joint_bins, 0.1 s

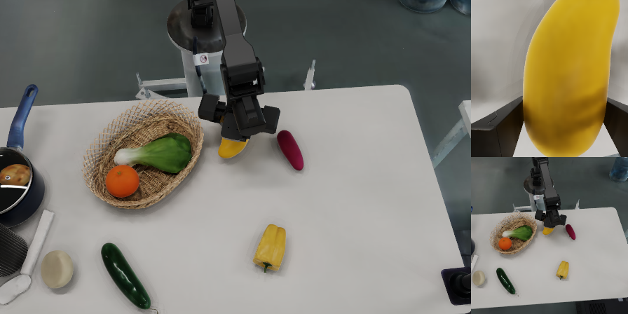R joints 15 126 101 -67 0 29, 400 108 39, -4 -1 -100, -23 -97 2, 60. Camera 962 103 964, -46 0 -89, 0 100 0

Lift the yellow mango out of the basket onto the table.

128 129 128 129 128 128 160
